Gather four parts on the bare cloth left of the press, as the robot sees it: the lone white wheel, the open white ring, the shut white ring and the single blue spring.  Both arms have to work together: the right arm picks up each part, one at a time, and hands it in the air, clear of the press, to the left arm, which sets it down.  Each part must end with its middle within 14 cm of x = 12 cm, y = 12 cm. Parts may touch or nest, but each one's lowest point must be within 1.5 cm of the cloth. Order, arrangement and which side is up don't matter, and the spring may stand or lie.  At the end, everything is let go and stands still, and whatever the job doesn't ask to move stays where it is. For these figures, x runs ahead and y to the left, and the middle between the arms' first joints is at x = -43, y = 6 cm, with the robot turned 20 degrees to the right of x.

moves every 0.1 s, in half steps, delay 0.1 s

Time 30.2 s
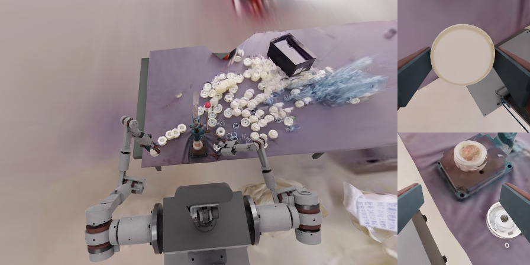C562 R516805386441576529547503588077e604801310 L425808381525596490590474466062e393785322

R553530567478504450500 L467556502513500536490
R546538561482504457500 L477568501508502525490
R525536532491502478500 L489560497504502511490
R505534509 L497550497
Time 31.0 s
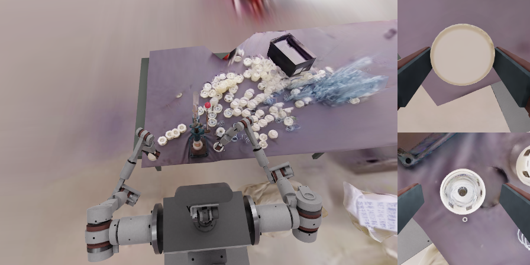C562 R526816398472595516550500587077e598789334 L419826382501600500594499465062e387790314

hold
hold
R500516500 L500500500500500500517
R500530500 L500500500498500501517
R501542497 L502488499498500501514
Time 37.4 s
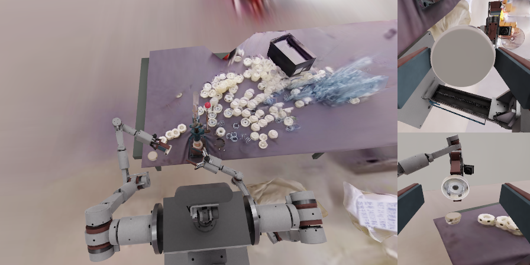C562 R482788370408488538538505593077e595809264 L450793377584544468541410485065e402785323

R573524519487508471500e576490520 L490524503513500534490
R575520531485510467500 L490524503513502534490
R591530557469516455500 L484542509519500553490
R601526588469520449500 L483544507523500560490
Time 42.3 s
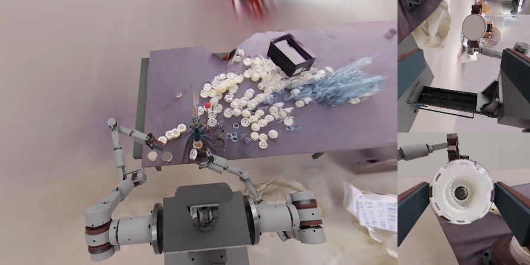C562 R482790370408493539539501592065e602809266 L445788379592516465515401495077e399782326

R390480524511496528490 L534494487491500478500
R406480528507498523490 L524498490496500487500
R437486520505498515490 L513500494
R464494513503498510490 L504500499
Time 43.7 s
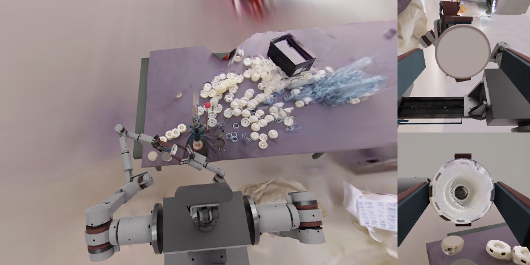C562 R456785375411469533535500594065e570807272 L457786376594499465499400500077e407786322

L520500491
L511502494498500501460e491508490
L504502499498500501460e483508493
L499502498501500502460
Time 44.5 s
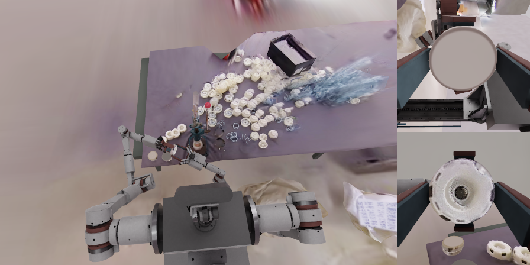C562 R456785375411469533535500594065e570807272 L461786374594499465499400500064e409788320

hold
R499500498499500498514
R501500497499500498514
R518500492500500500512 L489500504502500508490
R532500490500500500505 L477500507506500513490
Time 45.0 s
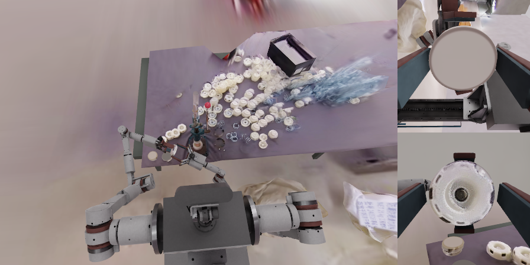C562 R457785375411469533535500594075e572807271 L461786374594500465500400500064e408787320

R568508483497500490500 L466508517510500526490
R599514475495500483500e617516473 L458514526514500538490e451478524
R617520480494498468479e656510497 L475522527518500543490e462480520
R625530490491496457479 L495534525518500549490
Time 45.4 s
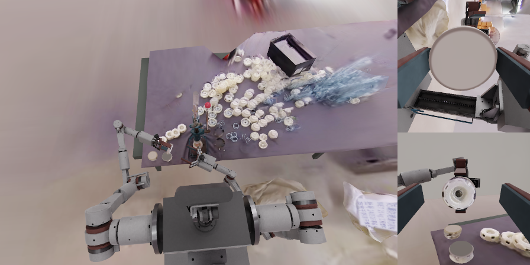C562 R473786371408478533534501594074e589809269 L453789378591524466523403492064e402785323

R628528512491496452485 L504536526518502551490
R627530529491496451500 L506536525520502550490
R618522547493496450500 L505536523519500548490
R617524564490498449500e590456606 L505534523519500548490
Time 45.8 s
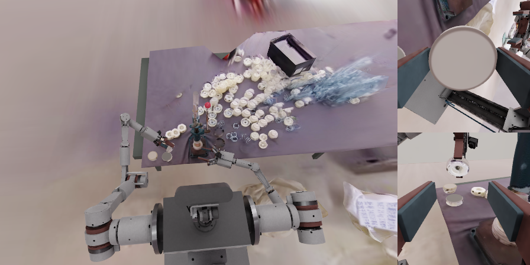C562 R499793373406514530530499595056e623805281 L454798384574561472557421480064e400782327

R609520579491498451500e557454614 L505534523518502549490
R600512590491498452500 L505534523518502551490
R590512593492498454500 L505534523518502551490
R584508601492496454500 L506534525519500548490
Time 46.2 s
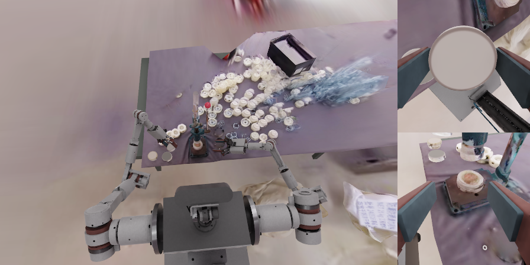C562 R520798389417550524526497597056e636794307 L454806389545588482583452470064e402779330

R579506603490496455500 L507532523518502545490
R578504607491498457500e472430624 L504532520516502543490
R576504606491498457500e460428613 L505540517513500536490
R573506605491498457500 L505552515512502530490
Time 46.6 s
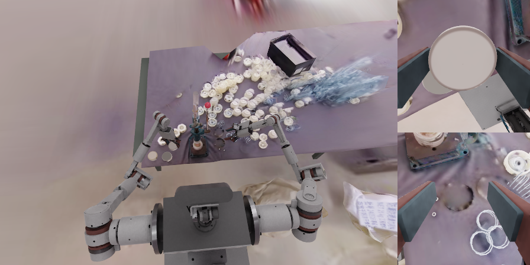C562 R539802410439578516522498598056e634778334 L455813394513599495593486466064e406776333

R575512604491498459500 L502554508506502519490
R575514604491498457500 L502552499501500510490
R563522587491500465500e427440569 L499544498
R550532570493500473500e427462546 L501534497e486506494
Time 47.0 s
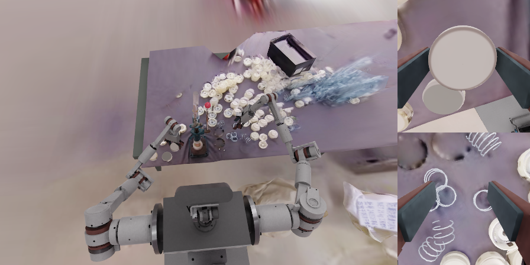C562 R556807432466594508519499598056e624762354 L455823397500600500594500465064e407777333

R520532538498500486500 L499522498e485500498
R506530511 L496514501
R503518501 L500506500
R503506501e491506499
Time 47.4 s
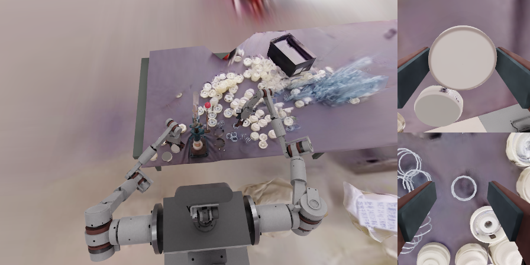C562 R559813438475597505518500598056e615758358 L456828397500600500594500465064e406777333

Re489504499
hold
hold
hold
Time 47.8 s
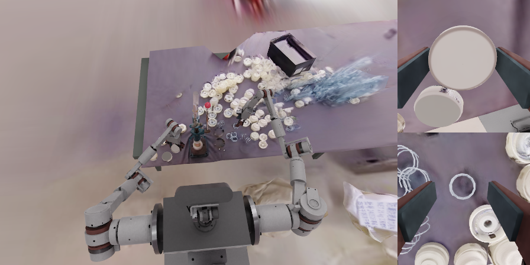C562 R560813438475597505518499598056e614760358 L456828397500600499594500465064e406777332

hold
R498514501 L500500500500500500514
R496530499 L500500500500500500514
R497542499 L500486500500500500512
R499552498e479526488 L500474500500500500505
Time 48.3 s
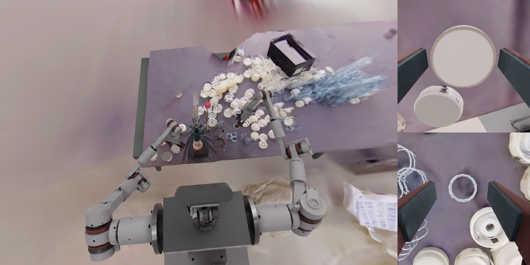C562 R560817438475597506518499598056e614761357 L456828396500600499594500465074e406777333

R499542498e477524488 L501456502
R497528497 L501440502
R499514498500500500460 L503448503
R500504500499500498460 L503462503
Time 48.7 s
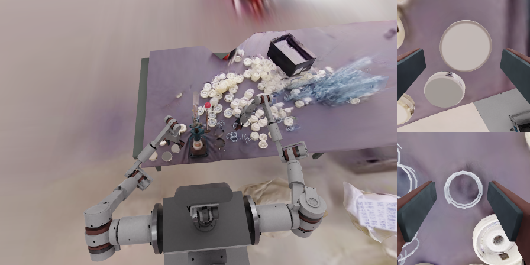C562 R560825438476597505518499598050e611765355 L455819396499600499594500465076e406775335

R500502500499500498460 L501482502e492490509
R501502502500500500474e491506499 L501496502e489494504
R500502500500500500480e491506497
R497500499501500502480
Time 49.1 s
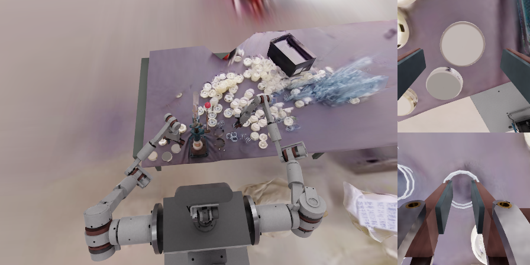C562 R560825439476597506518499598021e610765355 L456815396500600498594499465076e406773337

R500500500500500500480
hold
R498480501 L497496499499500496479
R500462500 L497494497498500492479
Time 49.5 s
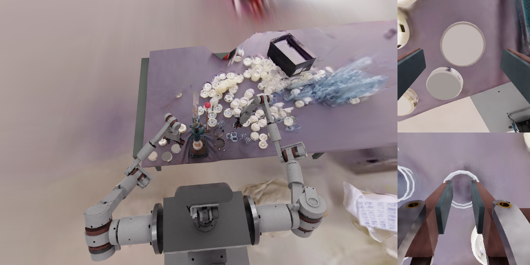C562 R560825438476597505518499598021e610766355 L456815396500600498594499465074e406773336

R484434482502500508490 L492490494495500483485
R468408464505502515490 L489484491492500475500
R447436433508502527490e511564448 L482476489487500466500
R427466408511502536490e506598414 L479472486485500461500
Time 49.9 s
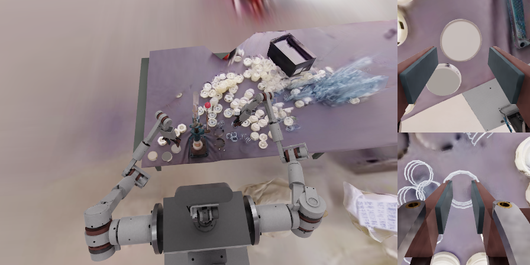C562 R553810432468594508519498598021e612768352 L454811395516599494592483465055e402774335

R419478398511504541490 L476470484484498457500
R423488394510504539490 L474468485484498455500
R422488393508504539490 L474466485484498455500
R422486393508504539490 L476468484482500455500
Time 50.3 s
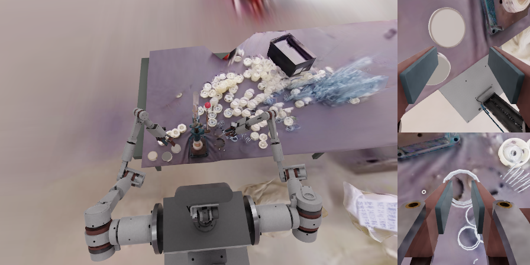C562 R537804410442580516522496597021e613788331 L450804391548586483580449469055e395776332

R422484393511504541490 L474468485482500455500
R422488393508504539490 L474466485484498455500
R415486397508504539490 L474466485484498455500
R410484402509504541490 L474468485482498455500
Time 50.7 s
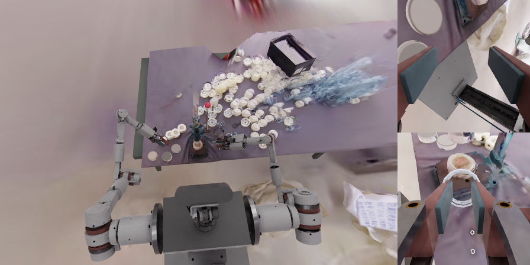C562 R519800389421556524526495596021e610803303 L445796388574562472558421478055e390777329

R401484412509502543490 L477468486482498455500
R392484423510502545490e414516349 L479466486484500455500
R381476449511504547490e395504374 L493470483484500457500
R373476463509504548490 L505478482483498459500
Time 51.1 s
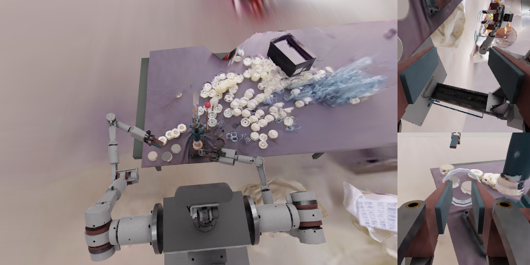C562 R497794373408524530530494595021e595809273 L440790384589529466527404490055e388778328

R371476484508504546490 L521484481487500464500
R369478504508504544490 L530490482489500472500
R383478516505502536490 L527496487492500482500
R398478524504502532490 L520500491496500489500
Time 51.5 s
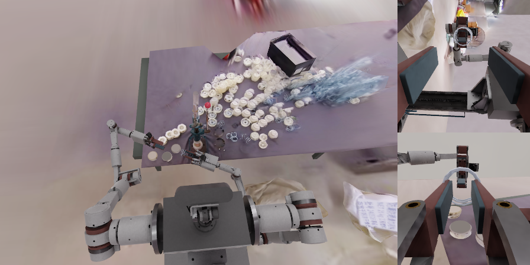C562 R470788371406490534534498594021e573806261 L444786380594504465504400499055e391781326

R433486521505502522490e462492531 L509500495
R458492513500500513490e495502531
R480498504
R496498501
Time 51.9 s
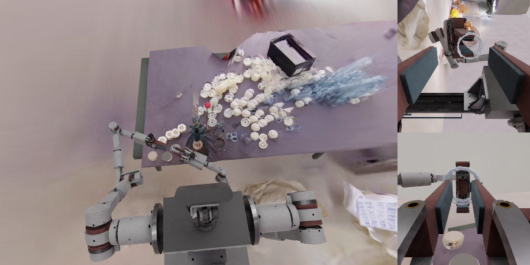C562 R457785375409475534535501594021e563804266 L446786379594500465500400500055e393782325

hold
hold
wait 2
L511494496
L521490493
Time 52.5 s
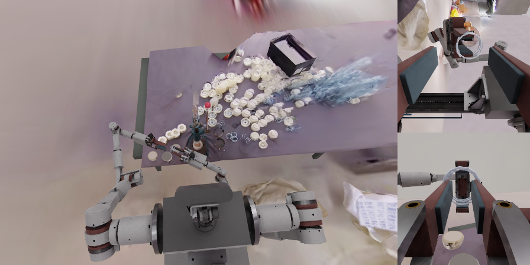C562 R457785375409475534535500594021e563804266 L446786379594500465500400500055e394782324

L528490489
L533494485
L528498489
L520500491
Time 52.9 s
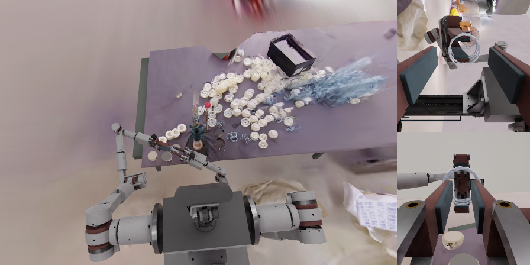C562 R457785375409475534535500594021e563804266 L452784377594499465499400500055e398785322

L511500496500500500460
L504500499500500500460
L502500499500500500460
L502500499500500500471
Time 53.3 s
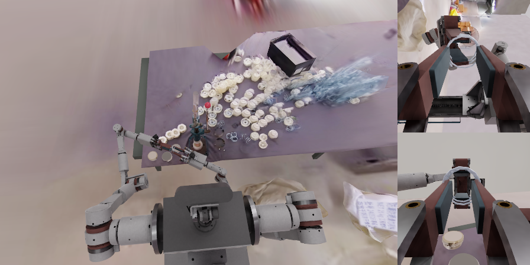C562 R457785375409475534535501594021e563804266 L454784376594499465499400500029e400786321

L500500500500500500471
L500500500500500500471
R500500500500500500536
R500502500500500500536
R513500496500500500530 L483502505503500510490
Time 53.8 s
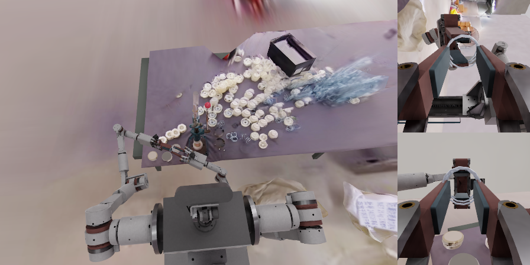C562 R457785375409475534535500594035e564804266 L454784376594499465499400500029e399786321

R526500490500500500512e546514498 L466502513506500519490
R551502475e565516481 L450514522513500536490
R571504461 L439522532520500550490
R577502453 L441528533522500556490
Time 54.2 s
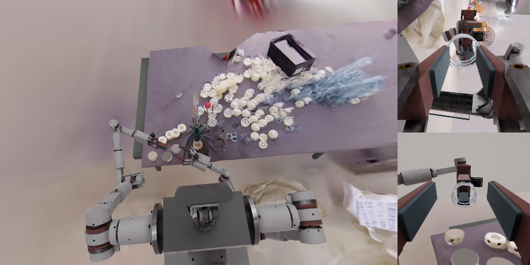C562 R464784371409475534535500594055e572806263 L447787379592520465519402493029e394783324

R575506447 L451536532523500560490
R560504452 L454538533523500560490
R550504459 L453536532523500560490
R533504473 L453536532521500560490
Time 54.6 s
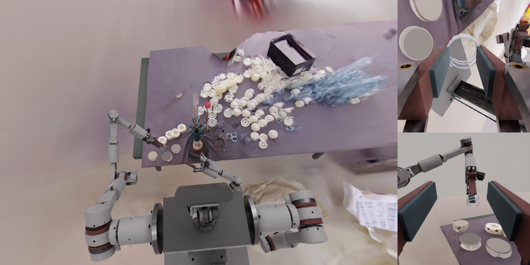C562 R479784361409475534535500594055e582806252 L436795386572564473560423478029e386777329

R519504486 L453538532521500560490
R508502493 L453536532522502558490
L453534532522502558490
L458536528519500555490
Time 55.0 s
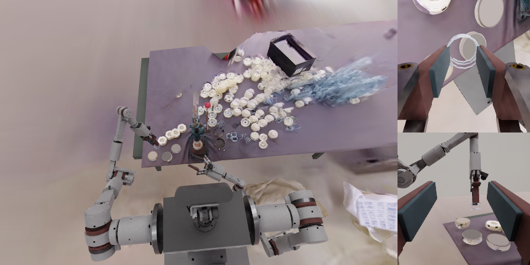C562 R482785358409475534535500594055e585806248 L425804393535593486587462468029e382773331

L464538524518500549490
L474550517513502534490
L483564512508502525490
L490560503504500513490
